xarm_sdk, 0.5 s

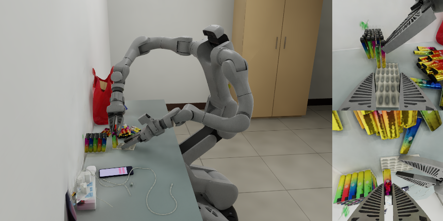R 427 -41 83, 30 64 -71, -84 53 12, 19. L 383 -11 19, 72 -45 -52, -53 -85 0, 65. Base. Camera 910 1592 826, -41 -85 -34, -90 44 0
right.set_servo_cartesian([427.0, -40.7, 82.7, 170.1, 44.0, -129.3])
right.set_gripper_position(135)
left.set_servo_cartesian([383.0, -11.2, 19.3, -180.0, -58.5, -32.1])
left.set_gripper_position(462)
base.move(0.0, 0.0, 0.0)

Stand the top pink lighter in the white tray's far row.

right.set_servo_cartesian([432.8, -44.6, 81.0, 170.3, 44.3, -129.9])
right.set_gripper_position(93)
left.set_servo_cartesian([382.2, -10.8, 17.2, -180.0, -58.3, -32.1])
left.set_gripper_position(432)
